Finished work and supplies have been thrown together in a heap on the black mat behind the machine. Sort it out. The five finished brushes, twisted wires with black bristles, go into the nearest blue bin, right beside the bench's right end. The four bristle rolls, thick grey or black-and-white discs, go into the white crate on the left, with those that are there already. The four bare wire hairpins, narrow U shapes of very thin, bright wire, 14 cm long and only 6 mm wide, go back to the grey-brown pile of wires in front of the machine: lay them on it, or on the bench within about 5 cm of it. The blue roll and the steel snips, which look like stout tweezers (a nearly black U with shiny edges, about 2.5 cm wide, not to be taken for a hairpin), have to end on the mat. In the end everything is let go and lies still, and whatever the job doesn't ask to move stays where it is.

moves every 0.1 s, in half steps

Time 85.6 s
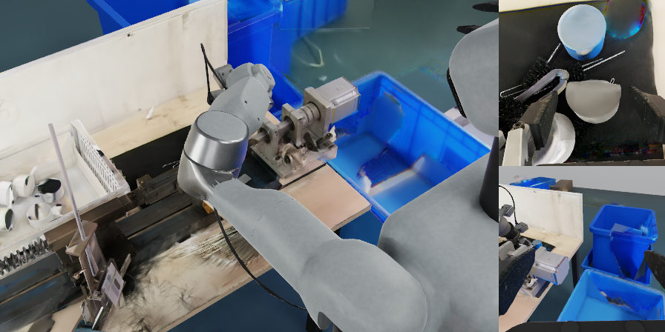C545 R617669524417524551553503585101e708687408 L483760526474590535586505551068e489661412

L499512502
L500508500500500500460
L502506499500500500460
L502506499500500500460
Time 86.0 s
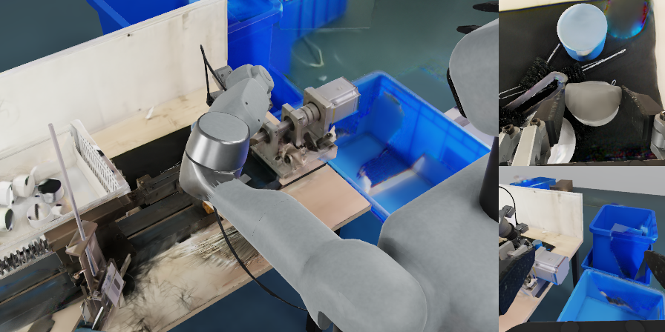C545 R617669524417524551553503585101e708687408 L483761526474590535586506551053e489662413

L502504499500500500460
L502504499500500500460
L502504499501500498460
L502504499
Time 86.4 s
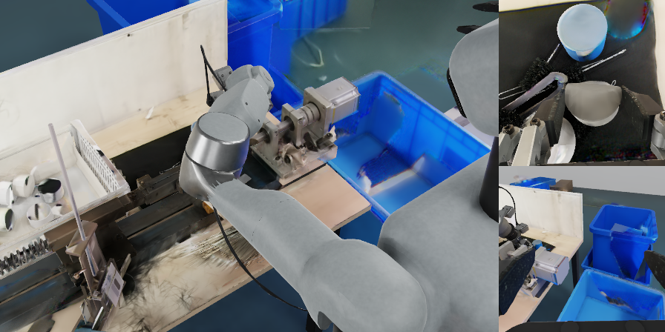C545 R617669524417524551553503585101e708687408 L483761527474590535586505551053e489662412

L502504499
L502504499
hold
L502484499
L502464499
L494436498
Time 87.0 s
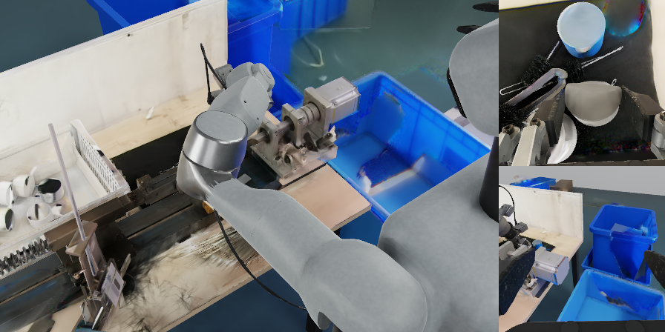C545 R617669524417524551553503585101e708687408 L484758525474590535586505550053e488660411

L485414500
L470404489
L462400481
L453400474
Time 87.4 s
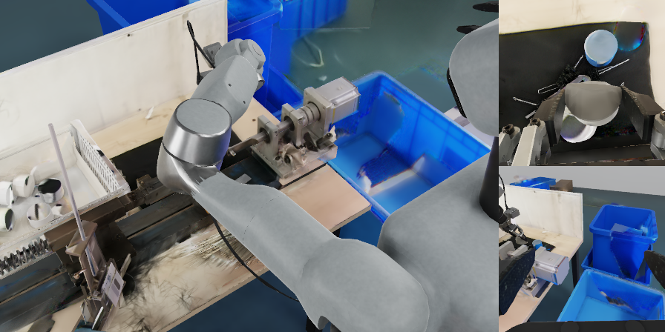C545 R617669524417524551553503585101e708687408 L478741522474590535586505551053e482650406

L453400474
L473438486
L492472500
L503494503
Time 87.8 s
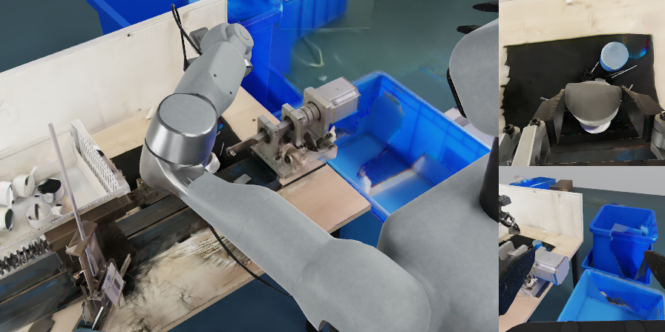C545 R617669524417524551553503585101e708687408 L473731519474590535586505551053e477645402

L501494502
L499494502
L499494502
L499494502
L499494502
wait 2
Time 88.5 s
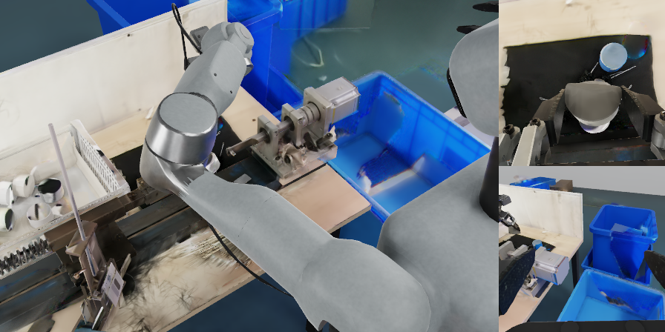C545 R617669524417524551553503585101e708687408 L473731519474590535586505551053e477644401

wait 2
L475498485499496502490
L452494470499494502490
L436494463499488502490
L436494463499486504490
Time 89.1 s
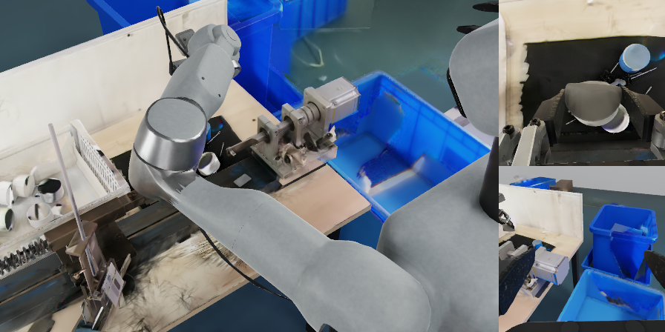C545 R617669524417524551553503585101e708687408 L464730513471590533583506556053e474643397

L443496465497486503490
L441496467498486501490
L436494467499486504490
L433494464499484504490
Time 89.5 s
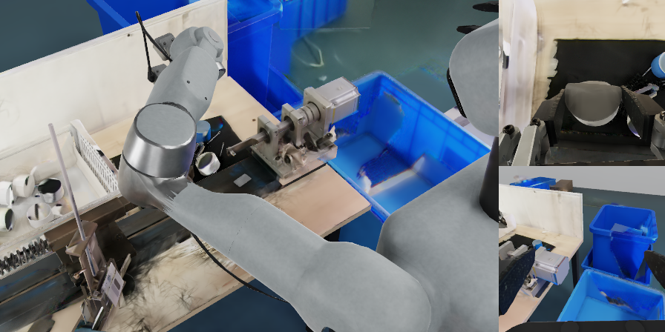C545 R617669524417524551553503585101e708687408 L452729506466590529577509563053e471643393

L439494466499484502490e483510479
L438494468499486504490e483512479
L438498468499486502490
L439500466499484502490
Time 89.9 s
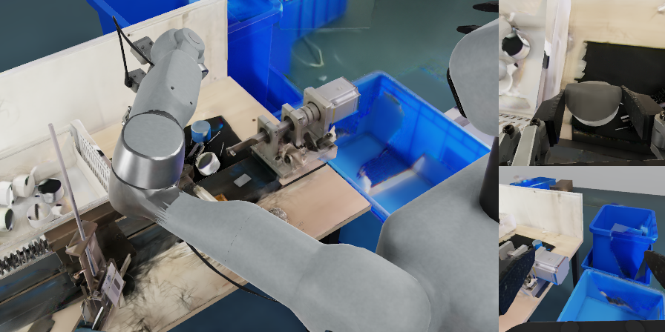C545 R617669524417524551553503585101e708687408 L439727500461589524570511571053e468644389

L435498465499484504490
L436498467499484504490
L435500467499484502490
L435502467498484501490
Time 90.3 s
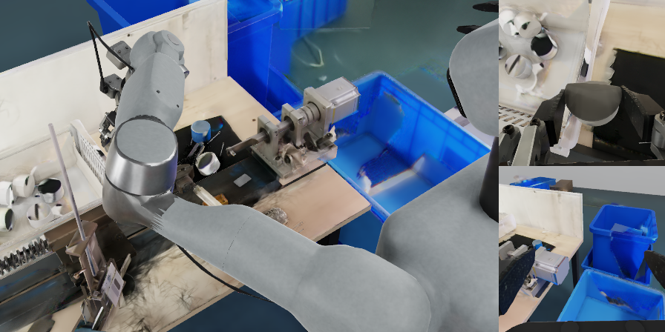C545 R617669524417524551553503585101e708687408 L426726493457588519562513578053e466644387

L433508464497484503490
L437512466499486504490e492520492
L438520464499486504490e492526492
L439526466498484501490
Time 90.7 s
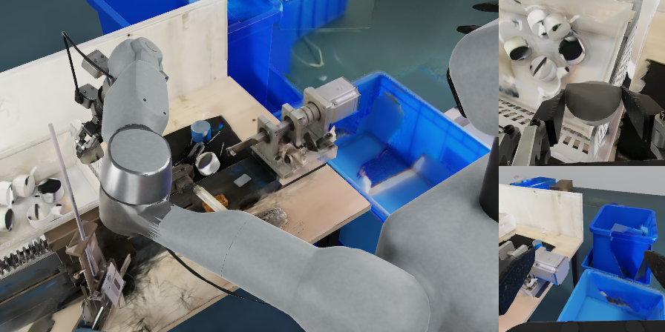C545 R617669524417524551553503585101e708687408 L414728487454588514553515583053e465647385

L445536468498484501490
L449542469499484504490
L456552471499484504490
L461558475497486503490
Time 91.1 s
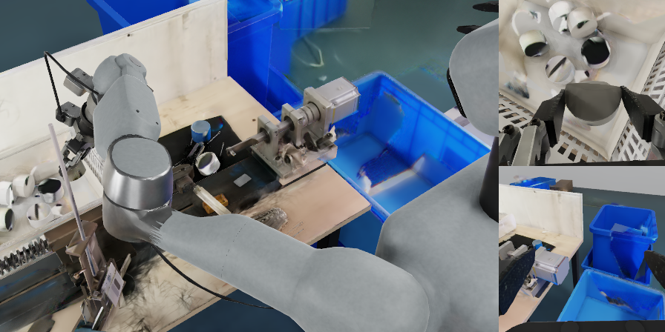C545 R617669524417524551553503585101e708687408 L404736481451587508543516589053e465652386

L467562478498492501490
L471566479
L474562480
L482554482
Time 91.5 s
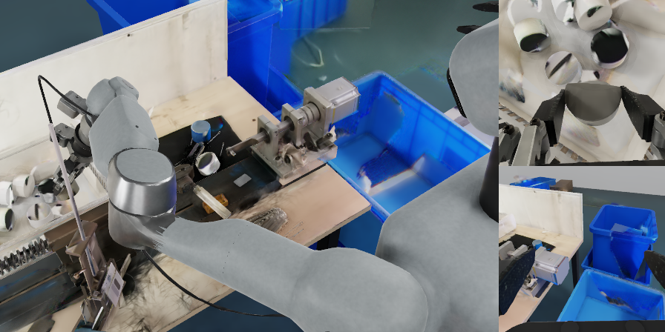C545 R617669524417524551553503585101e708687408 L399748478451587506541517590053e466658388

L487544488
L493526494
L497522495
L497524497
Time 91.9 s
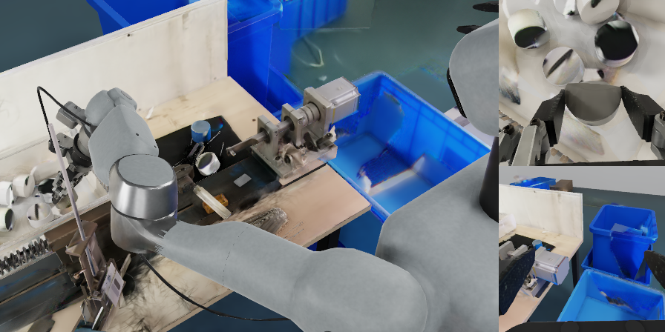C545 R617669524417524551553503585101e708687408 L398753476451587506541517590053e466660388

L497526497
L497522497
L497518497
L497518497
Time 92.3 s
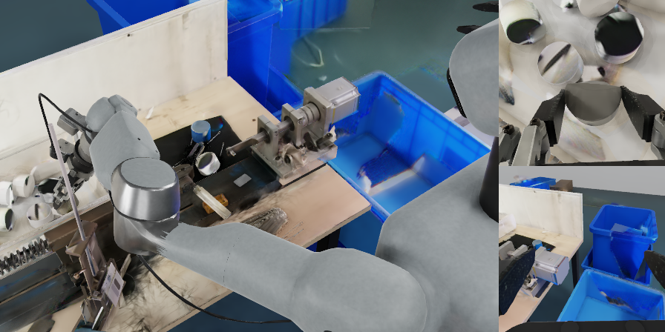C545 R617669524417524551553503585101e708687408 L397757476451587506541517590053e467662388

L497518497
L499518498
L499512498
L498506499
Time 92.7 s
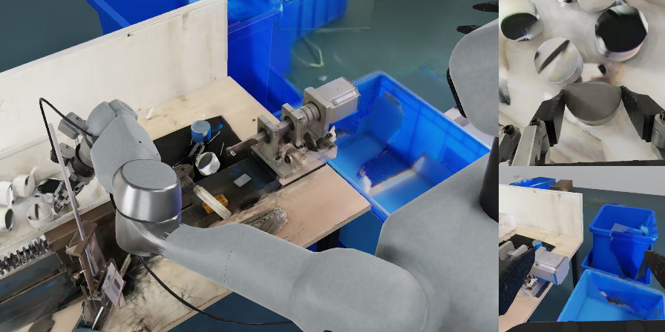C545 R617669524417524551553503585101e708687408 L397759476451587506541517590053e467664389

hold
hold
hold
hold
hold
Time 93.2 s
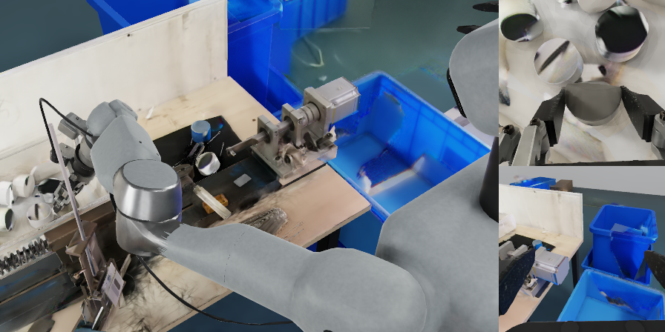C545 R617669524417524551553503585101e708687408 L397759476450587506541517590053e467664389

hold
hold
hold
L500498500500500500514
L500498500500500500514
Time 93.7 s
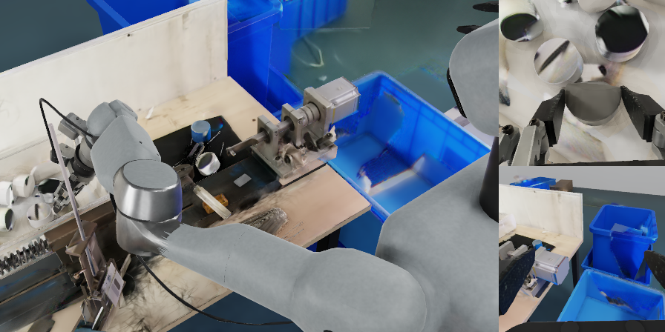C545 R617669524417524551553503585101e708687408 L397760476450587506541517590058e467664389

L500492500500500500511
L500484500
L500444500
L500410500
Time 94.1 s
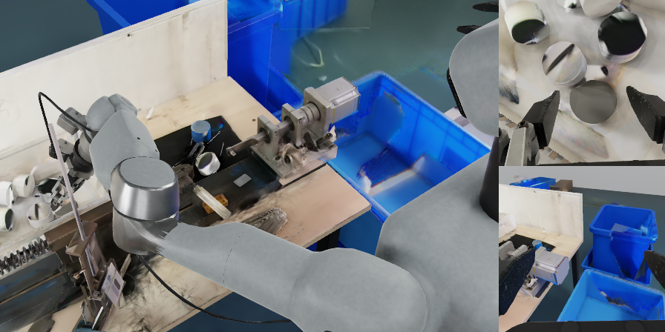C545 R617669524417524551553503585101e708687408 L397753475450587505541518590065e466661388

L505394518506502502500
L514398531510502501500
L523406544518504501506
L523406550524504503506
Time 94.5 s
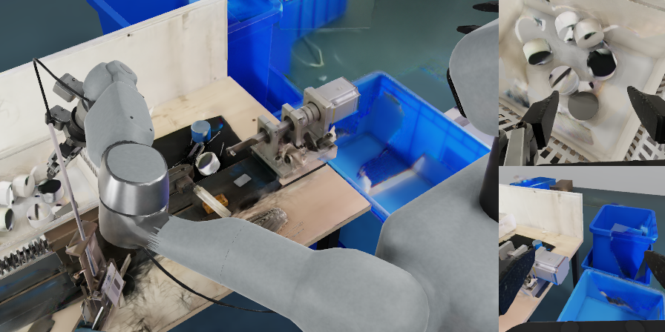C545 R617669524417524551553503585101e708687408 L399733482449585514542510590068e464651384

L525410551522506502508
L528410554522506504505
L518446532514502502500
L507482510
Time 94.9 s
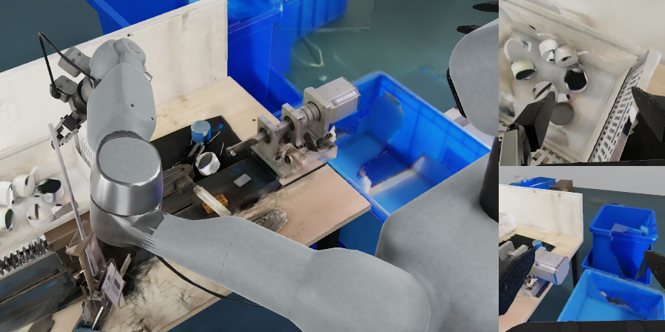C545 R617669524417524551553503585101e708687408 L404719490448582525544500590073e462646381

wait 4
Re500502500
R495502503499500502500e498504501
R493506504496500505500e496510505
R488510507496500507500e493516509
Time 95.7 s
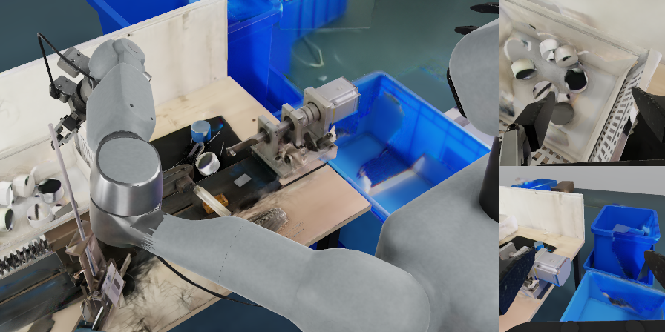C545 R616670524417523550553505585101e707688408 L403719490448582525544500590073e462646381

R483512510495500509500e490520512
R476514510494500513500e488526513
R471516513492498514500e485530517
R465518515492498514500e483532522
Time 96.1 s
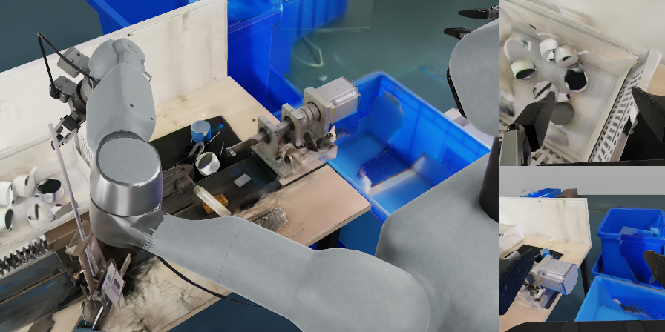C545 R610673526415518549551514585101e705693411 L403719490448582525544500590073e462646381

R458520515491498516500e480534526
R447520512489496518500e477536529
R440520512487496517500e474536534
R430520511489494518500e470536539
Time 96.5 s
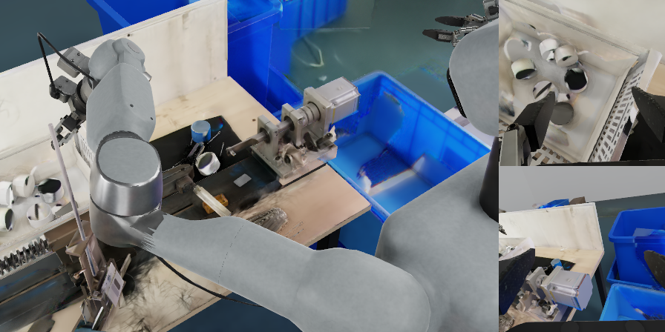C545 R599677529412512545547526584101e700700418 L403719490448582525544500590073e462646381

R421520509489492518500e465536542
R412520504487490515500e462536547
R402514499485488515500e460532553
R393512495485488515500e457528556
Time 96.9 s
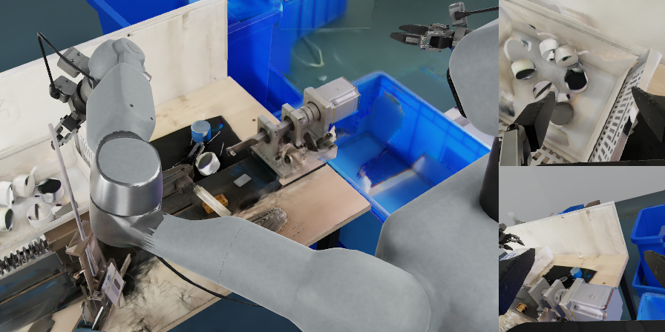C545 R580681529408506538537539584101e692707427 L403719490448582525544500590073e462646381

R386512491487486511500e455524558
R378510482487484509500e451520563
R375506477488484507500e450514565
R372506468488482505500e449508564
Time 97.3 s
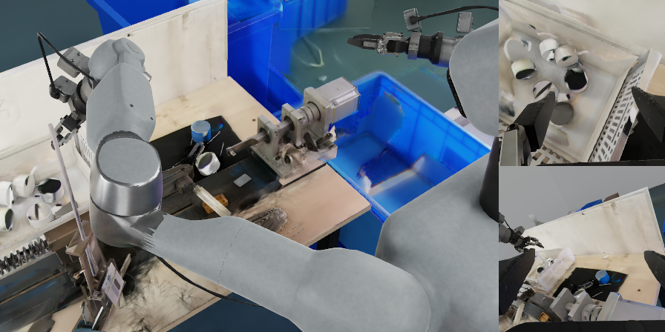C545 R556684525404504527526549583101e683710440 L403719490448582525544500590073e462646381

R372504462491482502500e447502568
R371504455492482498500e447494568
R373506449495482496500e447488570
R378508445496482493500e446480568
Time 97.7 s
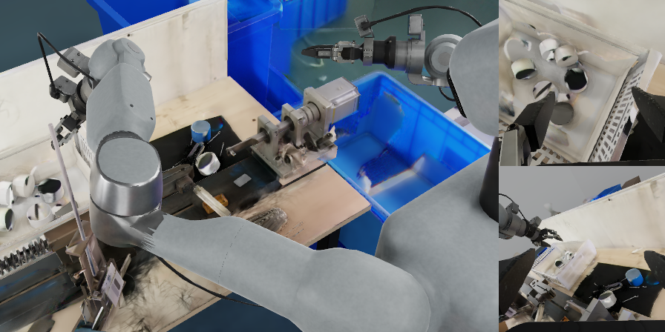C545 R530685516401507515516553583101e672708453 L403719490448582525544500590073e462646381

R385514443497482489500e447474568
R394516441499482487500e449466564
R404522442500484485500e452460561
R415526447503486482500e454454560
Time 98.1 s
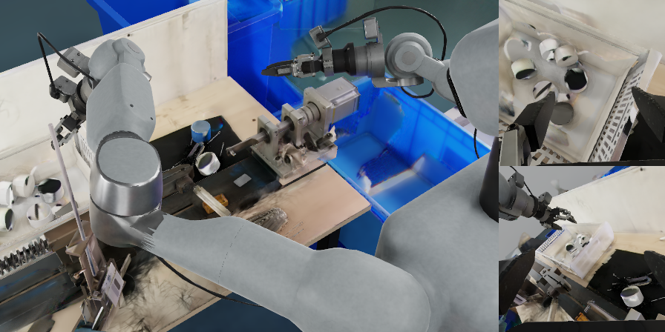C545 R509690505402517503512553584101e662701466 L403719490448582525544500590073e462646381

R426530452506488479500e457448556
R437536459508490479500e461444551
R450540465508492477500e464442546
R461544476509496476500e468438541
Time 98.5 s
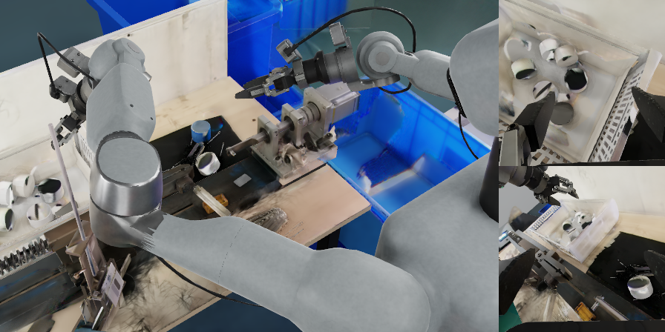C545 R498697497405533498515546587101e654690476 L403719490448582525544500590073e462646381

R471544486511496476500e471436537
R481546495513498477500e474436532
R492544508513500477500e478438527
R498540514512502479500e481438522
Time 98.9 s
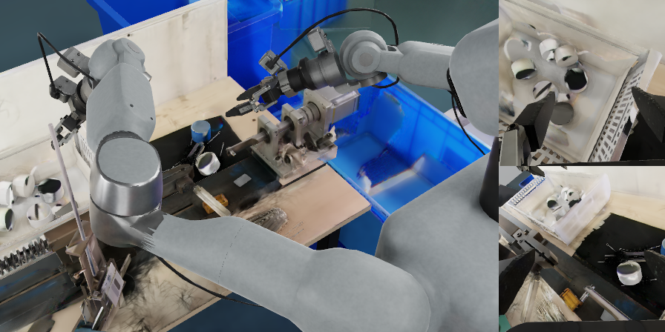C545 R495706496412548501521536591101e649678482 L403719490448582525544500590073e462646381

R506538524514504479500e484440518
R511534528514504481500e487442515
R516528532511506482500e488446511
R519524535511506482500e492452508
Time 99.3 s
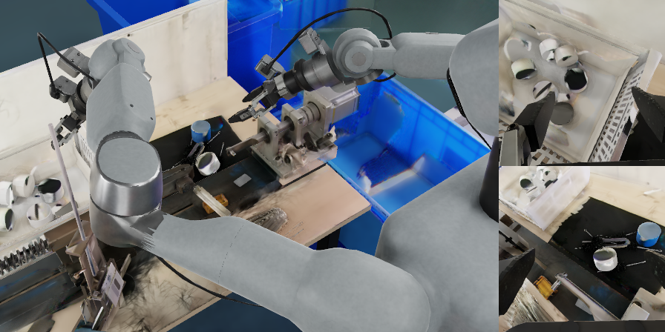C545 R497713502420559509528525593101e647667485 L403719490448582525544500590073e462646381

R519520535513504485500e492456506
R520516533510506486500e495460505
R518514530507506490500e495468503
R512508522506504493500e498474501
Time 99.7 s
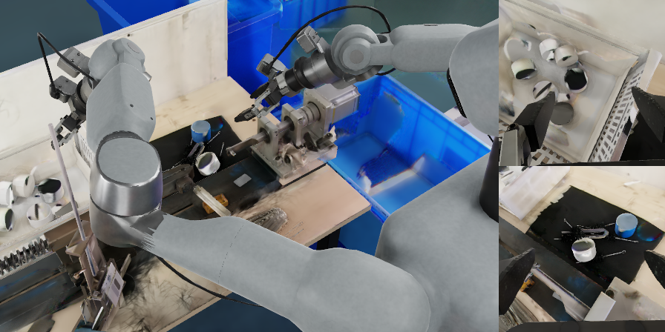C545 R501717508426565515533516593101e646659486 L403719490448582525544500590073e462646381

R511506520505504495500e498482501
R505502512e498490501
R501500504e498496501
hold
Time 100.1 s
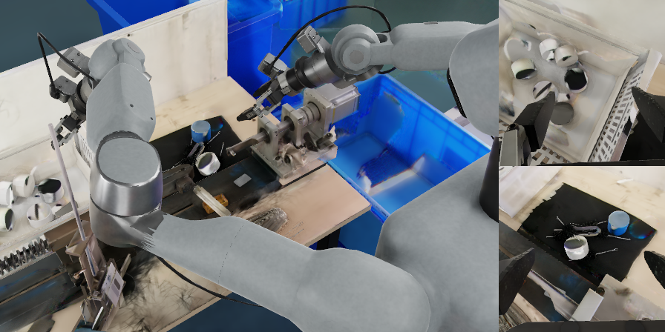C545 R502717510427566517535514593101e645657486 L403719490448582525544500590073e462646381

hold
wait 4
R477512500500490492500
R456524500502482484500
R447524512504480480494e409452512
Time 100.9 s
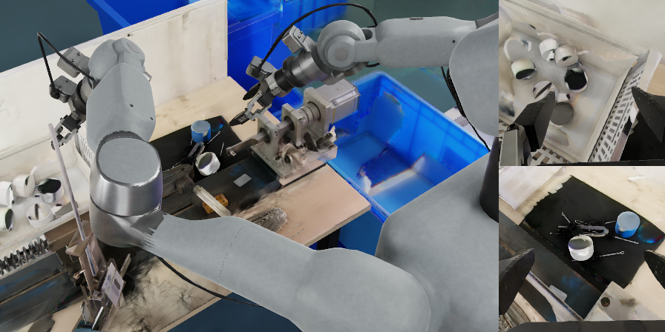C545 R496720508431571511527512596100e636655487 L403719490448582525544500590073e462646381

R450524521504478480494e401438505
R456526531506478479464
R460536530506478479467
R466544517504478478460
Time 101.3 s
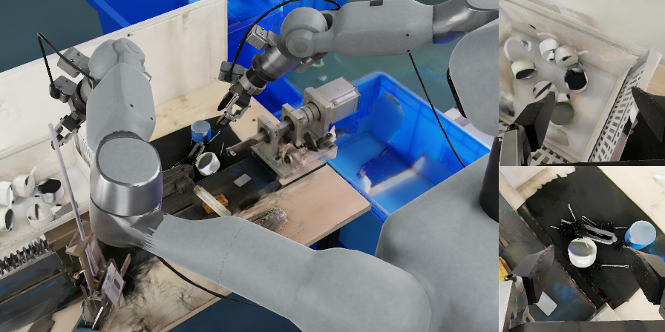C545 R486727510441581500509507599065e616646487 L403719490448582525544500590073e462646381

R473550509504478478466e394462476
R479548507505480481477e402460472
R488542511507484483489
R493534510504488487500
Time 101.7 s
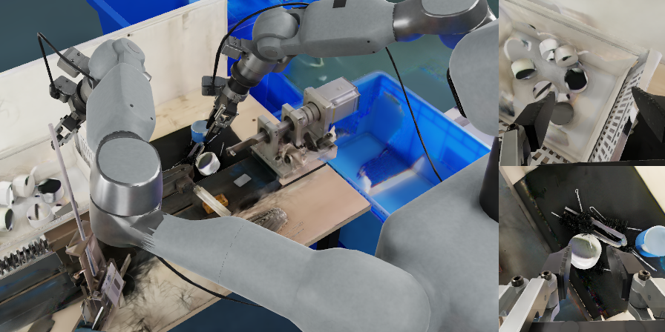C545 R481735509452587494495504600037e598642482 L403719490448582525544500590073e462646381

R496520507502494492500
R495520505e470492487
R496522501501498498500e471492486
R498520501502496494500
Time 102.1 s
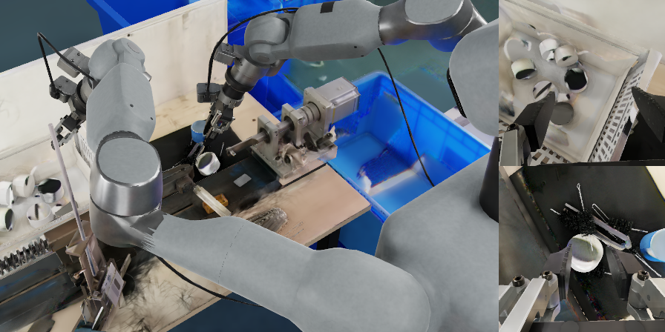C545 R479739509455589493492504600036e591641480 L403719490448582525544500590073e462646381

R497514503
R495516503
R498522499501498498500
R497520497
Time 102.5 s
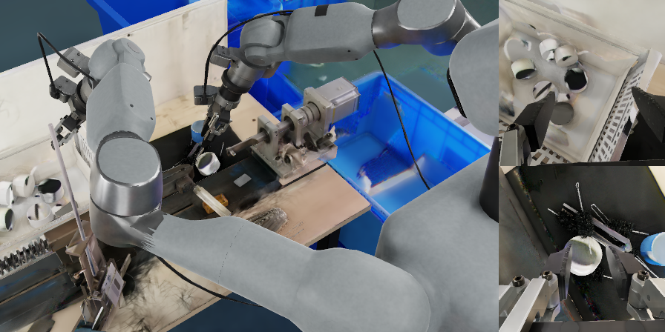C545 R478741510455589493491503600036e588643479 L403719490448582525544500590073e462646381

R499514498501498498500e482498491
R500508500e486496492
R503502503
R503500505
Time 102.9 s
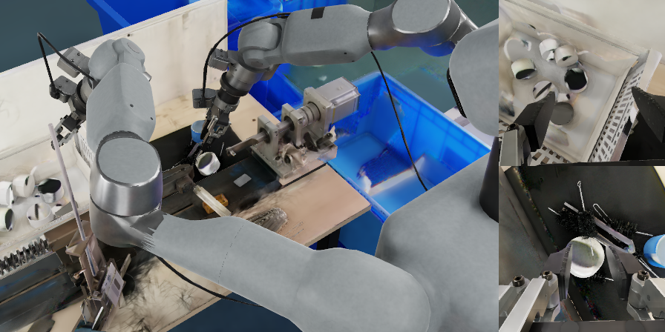C545 R478743509456590493490503599036e586643478 L403719490448582525544500590073e462646381

hold
hold
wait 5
R494510500499492504500
R489522501497484510500
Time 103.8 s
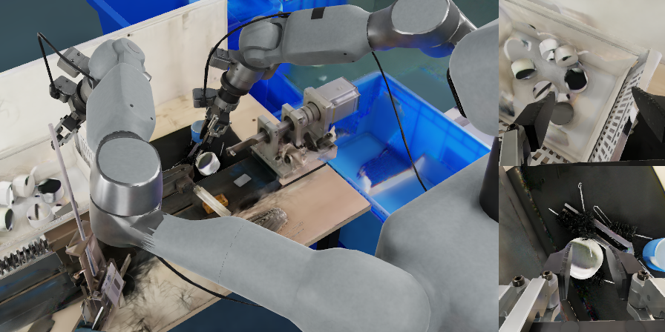C545 R477743510454588490486503599036e586644478 L403719490448582525544500590073e462646381

R489532503497482510500
R489532501497482510500
R485532500500490506500
R485536500
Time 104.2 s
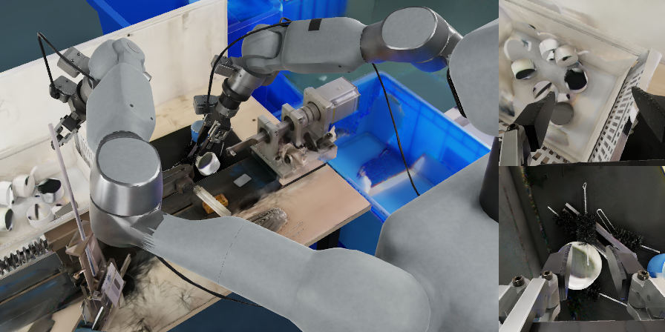C545 R475750510451586485476503597036e584651477 L403719490448582525544500590073e462646381

R483532493
R487524494
R490518497e495528496
R490516497e497528497
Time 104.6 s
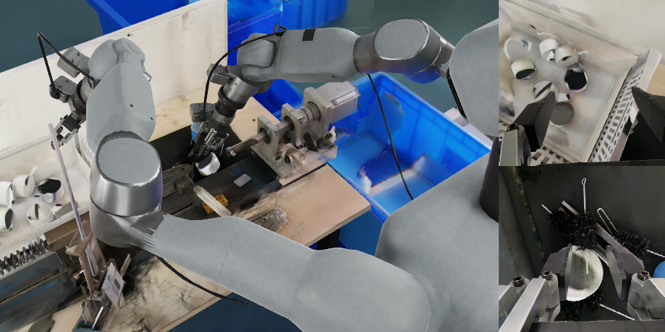C545 R473754510451586485476502597036e581656476 L403719490448582525544500590073e462646381

R488514490
R491514493
R491514493
R493510496
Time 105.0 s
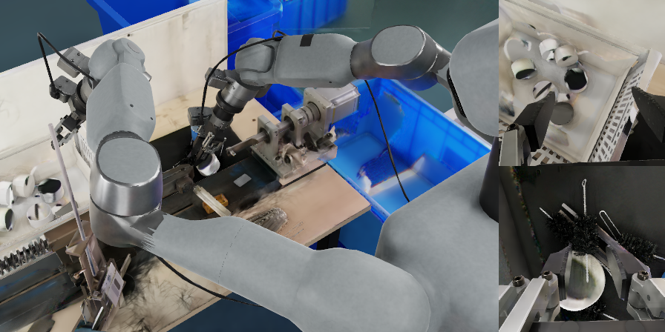C545 R471757509451586485476503597036e580659475 L403719490448582525544500590073e462646381

R495506496500500500464
R497506497500500500464
R499506496500500500476
R499504496500500500485
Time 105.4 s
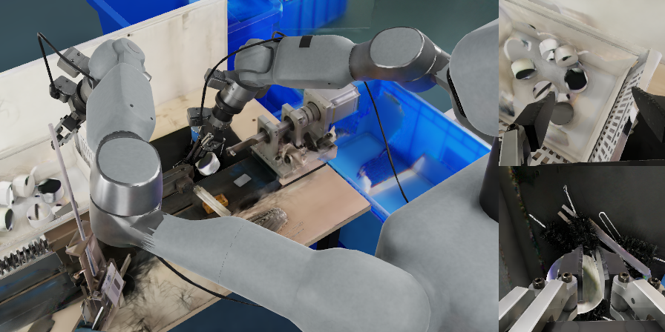C545 R471757509450586485476503597016e579660475 L403719490448582525544500590073e462646381

R499504496498500499485
R499502496498500499485
hold
hold
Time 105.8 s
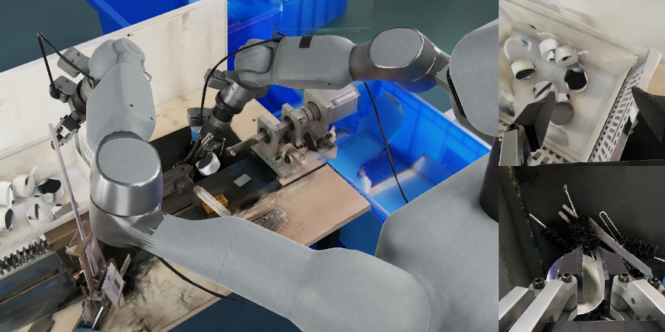C545 R471757509450586485476503597016e579660475 L403719490448582525544500590073e462646381

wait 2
R499482498
R501462498
R501434513
R503418528
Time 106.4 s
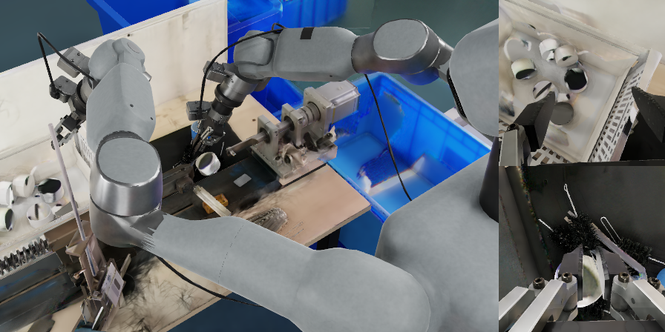C545 R471750509451586484476504597016e581656475 L403719490448582525544500590073e462646381

R517414549
R532416563
R525448553
R507476527
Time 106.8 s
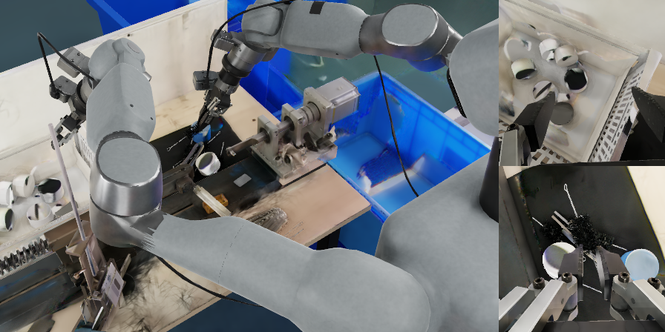C545 R476738518451586485477504597016e583650477 L403719490448582525544500590073e462646381

R501496502
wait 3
R524496519
R546494536
R561496550502508501490
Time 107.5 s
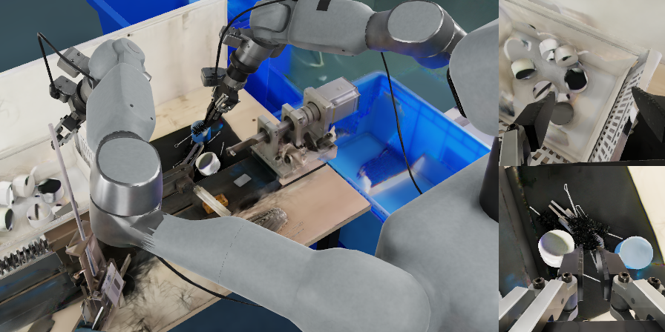C545 R482737522450586485477504597016e587649479 L403719490448582525544500590073e462646381

R557496547502512501490
R554500538500510500490
R551502539502510501490
R552504544502512501490
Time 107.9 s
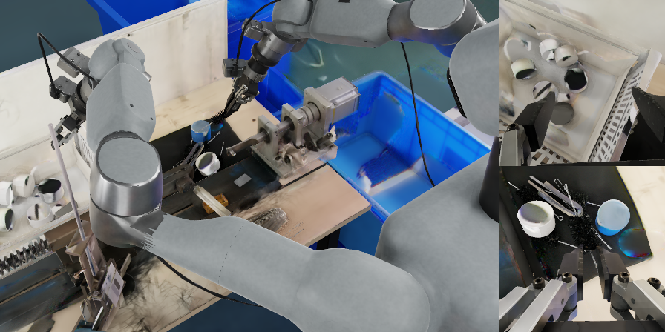C545 R493738531449586490485502599016e597646483 L403719490448582525544500590073e462646381

R553504542499510502490
R552506544501510502490
R553506548502512501490
R552508544500512500490
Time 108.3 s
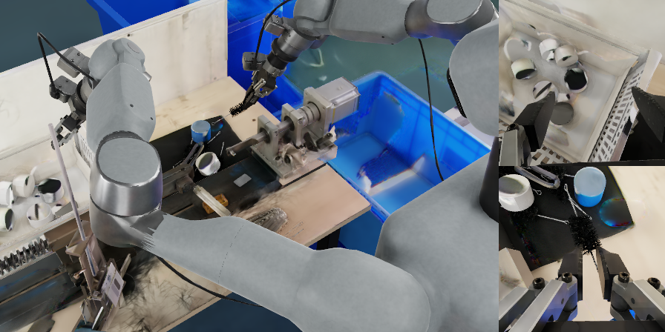C545 R504740540448585495492501600016e605646485 L403719490448582525544500590073e462646381

R550508545502512501490
R553510548502512501490
R552512544501510502490
R551514546501512502490
